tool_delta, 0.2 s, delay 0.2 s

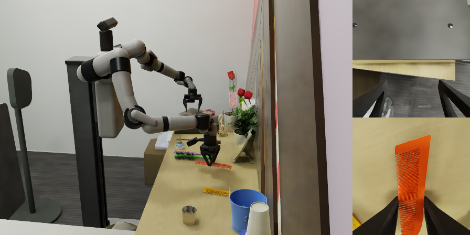R 158 793 1580, 6 100 -7, 43 3 90, 35. L 98 757 2203, -1 77 -63, -100 0 2, 69. Camera 841, 0 34 94, 100 0 0

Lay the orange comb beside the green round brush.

R610525505496508465495 L500500500500500500501
